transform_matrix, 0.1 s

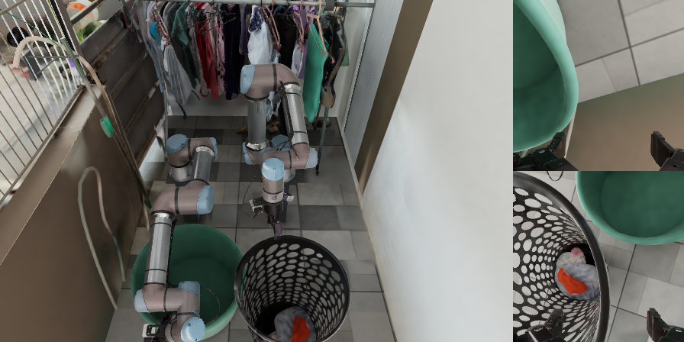R -527 -213 600, -20 -5 -98, 95 25 -20, 88. L -827 261 340, 22 67 -71, -93 37 6, 88. Camera -1287 -153 1696, 71 1 -71, 1 -100 0
right matrix: -0.259 0.946 -0.196 -0.527 0.966 0.255 -0.047 -0.213 0.006 -0.201 -0.980 0.600; gripper: 0.088
left matrix: -0.298 -0.929 0.219 -0.827 -0.648 0.366 0.668 0.261 -0.701 0.057 -0.711 0.340; gripper: 0.088

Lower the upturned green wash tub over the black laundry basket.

right matrix: -0.258 0.946 -0.197 -0.527 0.966 0.254 -0.047 -0.213 0.006 -0.203 -0.979 0.600
left matrix: -0.111 -0.920 0.376 -0.763 -0.617 0.360 0.699 0.280 -0.779 -0.154 -0.608 0.276
